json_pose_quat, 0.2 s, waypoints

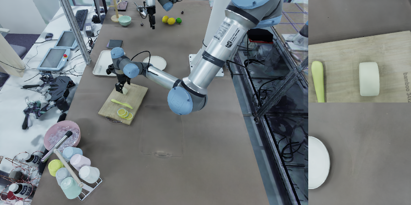R 449 -267 174, -9 34 -93, 23 -90 -36, 87. L 615 341 84, 0 0 -100, -46 -89 0, 88. Camera 380 1120 1014, 3 -58 -81, -100 -4 0
{"right": {"position": [0.449, -0.267, 0.174], "rotation": [0.179, -0.976, -0.125, 0.023], "gripper": 0.087}, "left": {"position": [0.615, 0.341, 0.084], "rotation": [0.002, 0.972, -0.235, -0.001], "gripper": 0.088}}

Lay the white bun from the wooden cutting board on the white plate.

{"right": {"rotation": [0.181, -0.975, -0.125, 0.024], "gripper": 0.088}, "left": {"position": [0.621, 0.336, 0.076], "gripper": 0.062}}
